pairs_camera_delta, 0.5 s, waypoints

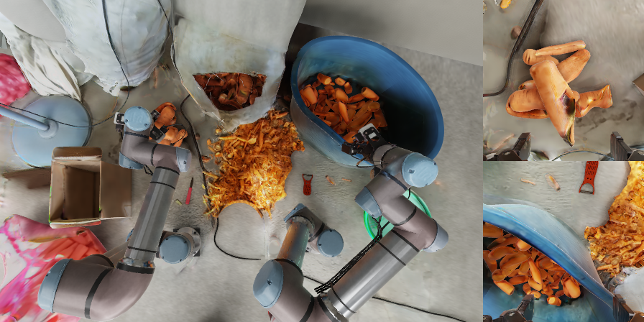R 426 -65 839, -1 -30 95, -100 4 0, 88. L -410 -147 979, -31 -6 95, -64 75 -16, 88. Camera 1234, 2 -22 -98

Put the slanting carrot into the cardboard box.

L: position x=-30 y=-52 z=+69 rotation rx=-1.4 ry=-3.8 rz=-22.5
